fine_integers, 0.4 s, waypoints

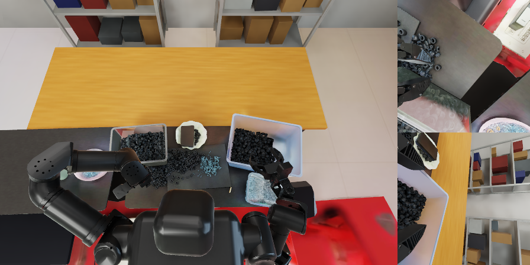R 368 -327 252, 92 28 -28, 29 -96 -3, 94. L 273 235 97, 21 14 -97, 78 58 25, 27. Camera 58 -32 1170, 40 -1 -92, -1 -100 1
36763,-32669,25199,-23437,-3149,-17515,9436,27294,23494,9655,13478,26803,3281,2668

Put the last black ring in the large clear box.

36763,-32669,25199,-23437,-3149,-17515,9440,27684,23780,4378,13492,26961,3270,2676
